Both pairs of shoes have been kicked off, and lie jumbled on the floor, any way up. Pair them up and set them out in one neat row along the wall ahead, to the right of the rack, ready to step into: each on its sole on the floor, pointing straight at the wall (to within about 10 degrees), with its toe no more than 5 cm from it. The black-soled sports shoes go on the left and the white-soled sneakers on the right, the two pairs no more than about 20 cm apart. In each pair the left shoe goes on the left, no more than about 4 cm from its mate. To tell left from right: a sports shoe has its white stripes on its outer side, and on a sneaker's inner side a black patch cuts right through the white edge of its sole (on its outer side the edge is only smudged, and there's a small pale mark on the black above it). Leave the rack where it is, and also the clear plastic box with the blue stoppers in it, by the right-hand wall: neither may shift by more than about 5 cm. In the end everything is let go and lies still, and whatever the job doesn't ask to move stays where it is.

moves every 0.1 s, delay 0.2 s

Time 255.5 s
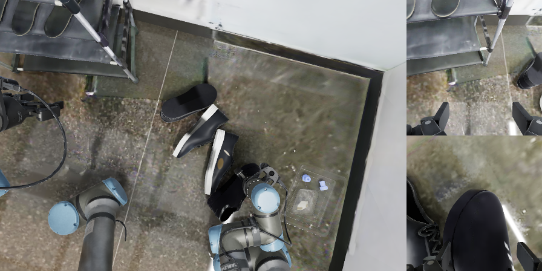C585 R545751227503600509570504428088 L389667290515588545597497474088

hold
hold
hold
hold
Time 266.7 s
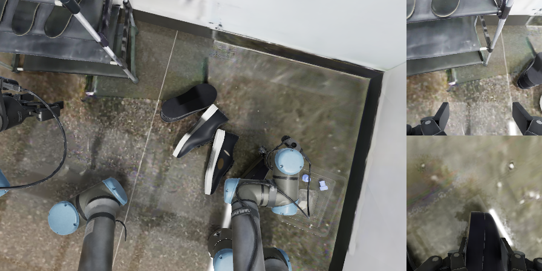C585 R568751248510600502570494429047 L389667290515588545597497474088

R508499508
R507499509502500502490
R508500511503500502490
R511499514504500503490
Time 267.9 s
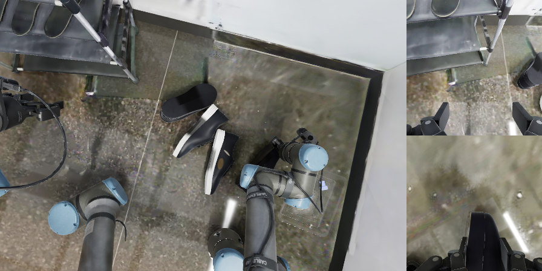C585 R578750260500599512571508430046 L389667290515588545597497474088

R509499514504500503490
R510499514504500503490
R506499510502500502490
R506499511502500501490
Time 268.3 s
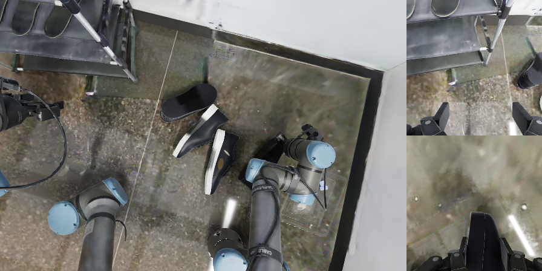C585 R582750265497599516570514430046 L389667290515588545597497474088

R505499512502499502490
R508500515503500502490
R508499515502500502490
R508500515502500502490
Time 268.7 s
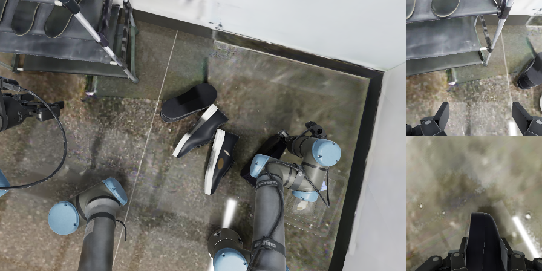C585 R584750269495598519570517431046 L389667290515588545597497474088

R508499516502499502490
R505500510
R505499511502500501490
R505500512
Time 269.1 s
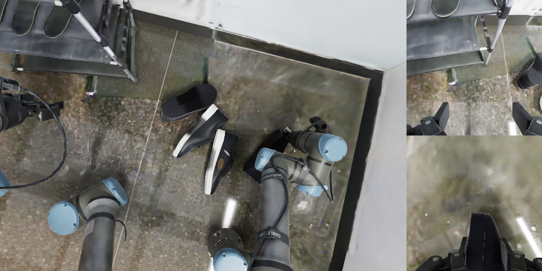C585 R587750274492597521570520432046 L389667290515588545597497474088

R506500517
R506500516501500501490
R506500516
R507500515
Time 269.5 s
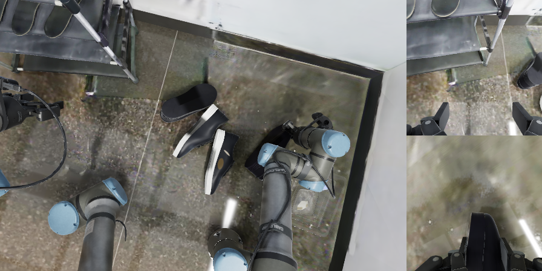C585 R589750279492597522570522432046 L389667290515588545597497474088

R504500510
R504500510
R504501512501500501490
R505501517
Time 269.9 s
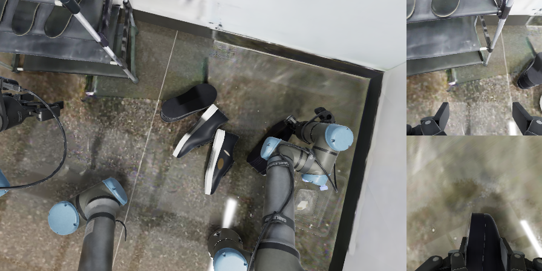C585 R591750283491597523570523432046 L389667290515588545597497474088

R505502516
R505501517
R505501516
R503500510
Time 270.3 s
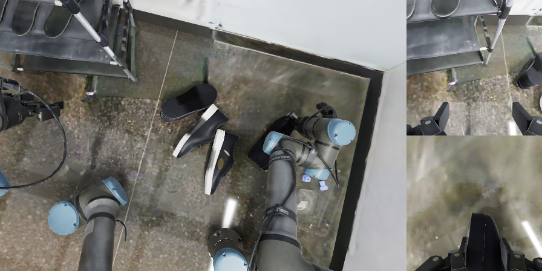C585 R592751288490597524569524432046 L389667290515588545597497474088

R502502509
R502503510
R503503513
R502502511
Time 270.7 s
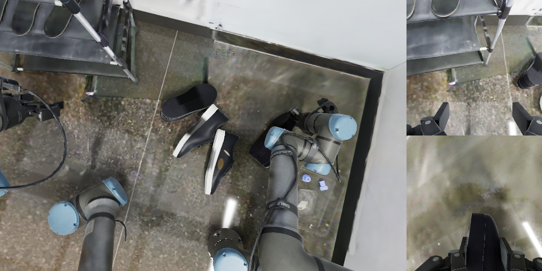C585 R594751292490597524569524432046 L389667290515588545597497474088

R502502510
R502502509
R502502509
R501501508
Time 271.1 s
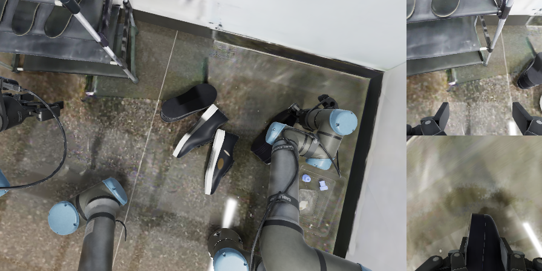C585 R595752296490597524569524432046 L389667290515588545597497474088

R501501508
R500501505
R500502505
R500502504
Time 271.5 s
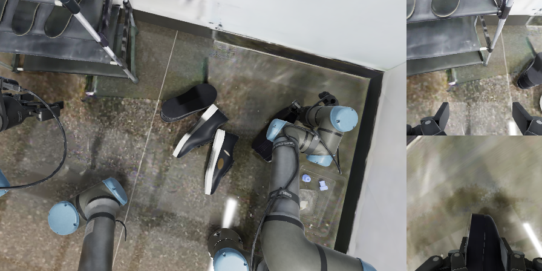C585 R596753298490597524569524432046 L389667290515588545597497474088

R500502506
R500502505
R500501505
R500502504
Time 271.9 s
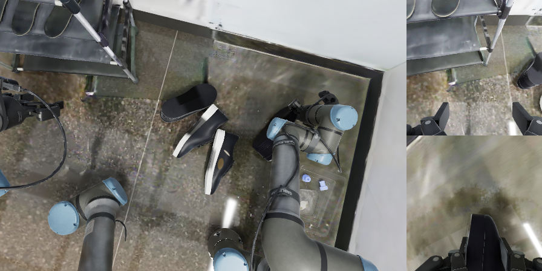C585 R596753300490597524569524432046 L389667290515588545597497474088

R500501504
R500502504
R500501504
R500502504
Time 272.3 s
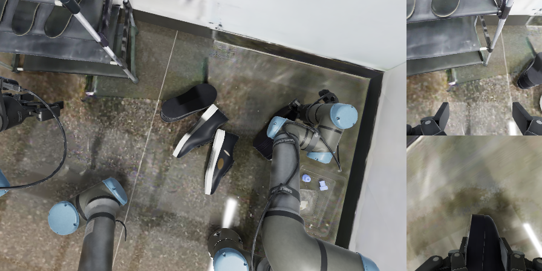C585 R596754301490597524569524432046 L389667290515588545597497474088

R499501504
R499502504
R499502504
R500502503
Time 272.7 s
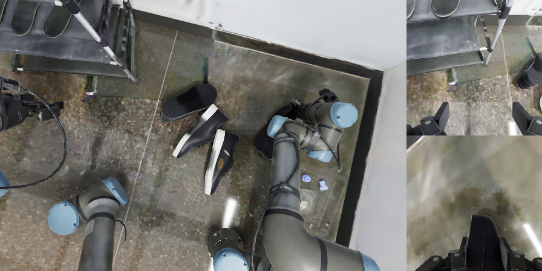C585 R597754302490597524569524432046 L389667290515588545597497474088

R499502502
R499502502
R499503502
R499503502
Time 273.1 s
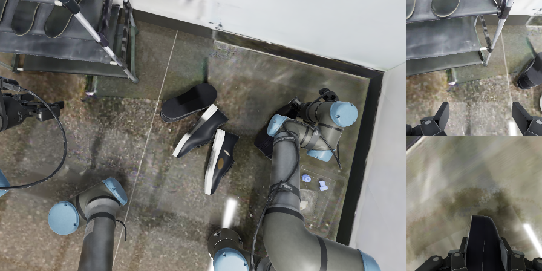C585 R597754302490597524569524432046 L389667290515588545597497474088

R499503501500500501540
R498502501500500501540
R498502500500500501540
R499501500500500500533
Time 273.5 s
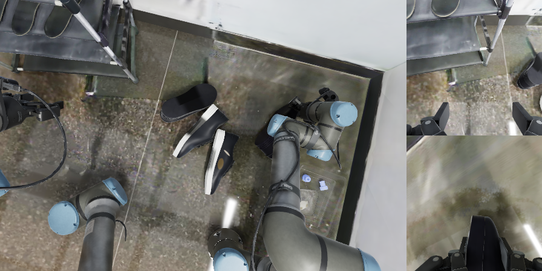C585 R597755303490597524569524432050 L389667290515588545597497474088

R499501500500500500521
R499501501500500500509
hold
hold
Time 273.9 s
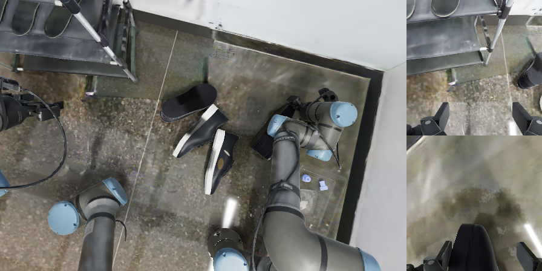C585 R597755303490596524569524432087 L389667290515588545597497474088

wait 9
R501496499
R501493498
R501487496
R502484496
R503482496
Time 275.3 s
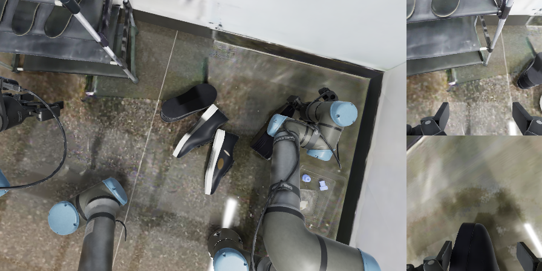C585 R596754303490597524569524432087 L389667290515588545597497474088

R503487497
R502486496
R501486495500499500500
R501482494
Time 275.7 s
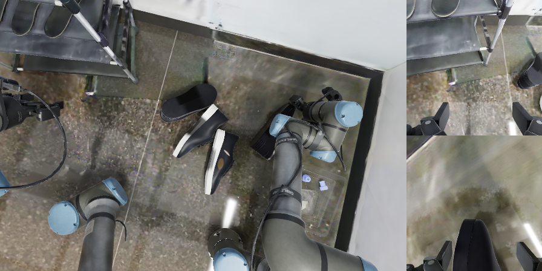C585 R597749301490597524569524432087 L389667290515588545597497474088

R502483494501498500500
R502485494
R500487493502496500463
R498488491502495500463
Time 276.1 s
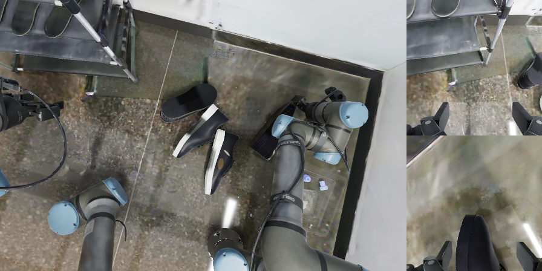C585 R597743300489596524570524433087 L389667290515588545597497474088

R498487489502493500464
R499488490502495500481
R497490488502492500500
R495492486503491500500
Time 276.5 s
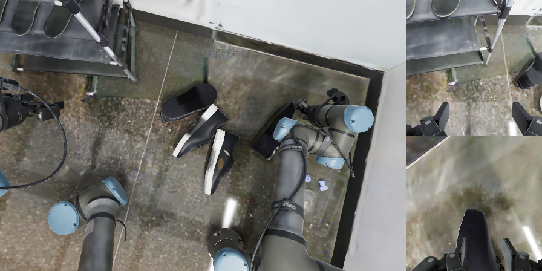C585 R597739297488596526575526439052 L389667290515588545597497474088

R494493484504488500500
R497495489504492500500
R497497489504492499500
R496498487504491499500
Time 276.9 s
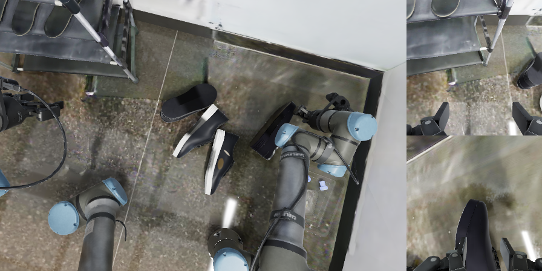C585 R595736292485595528581528449050 L389667290515588545597497474088

R494498483504488499500
R496498488503491500500
R496498488504492499500
R496499487504491499500
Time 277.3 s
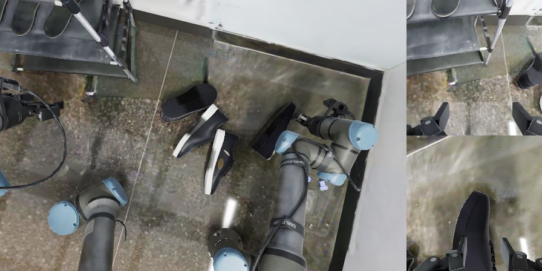C585 R593736288482594530587529461050 L389667290515588545597497474088

R494499483505489499500
R496499487504491500500
R496499487504492499500
R496499487504491499500
